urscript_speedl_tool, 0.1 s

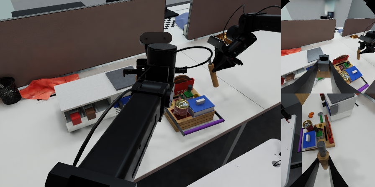R 306 473 713, -70 66 -28, -22 17 96, 22. L 37 331 526, -4 27 96, 100 0 4, 26. Camera 631, 0 65 76, 100 0 0

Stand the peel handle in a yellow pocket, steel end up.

speedl(in_tool([0.094, -0.064, 0.091, 0.25, 1.07, -0.27]), a=5) # right
rq_move(255) # right
speedl(in_tool([0.000, 0.000, 0.000, 0.00, 0.00, 0.00]), a=5) # left
rq_move(255) # left
